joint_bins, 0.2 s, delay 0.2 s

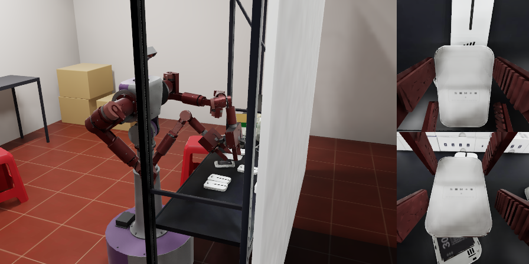R joints 126 -107 -120 -103 -22 99 23, 508 -42 70, 76 -1 -65, -1 -100 1, 73. L joints 1 105 -9 -56 -75 94 -70, 562 -40 74, 17 1 -98, 0 -100 0, 62. Camera 938 -1681 816, -32 88 -34, 94 34 0

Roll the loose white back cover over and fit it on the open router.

128 128 128 128 128 128 128 182 128 128 128 128 128 128 128 154
